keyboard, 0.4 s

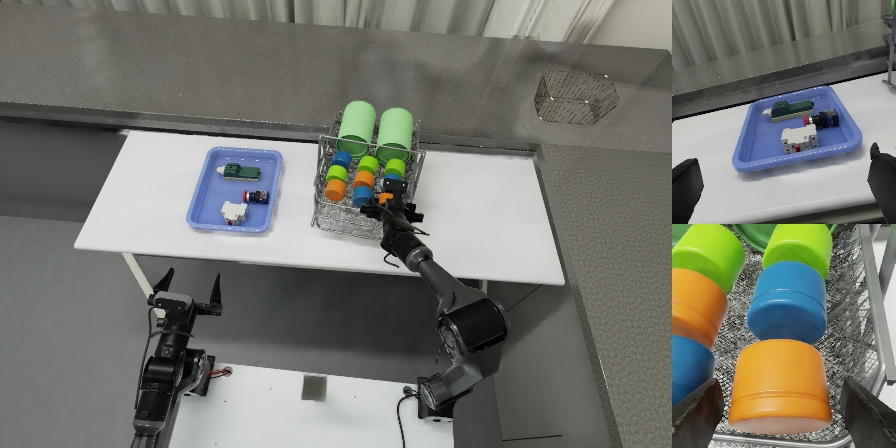R 161 816 566, 6 59 81, 99 7 -13, 66. L -311 817 349, 7 9 99, 98 20 -9, 100. Camera 1011, 2 85 52, 100 -2 0

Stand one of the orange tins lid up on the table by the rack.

R> s1 x1
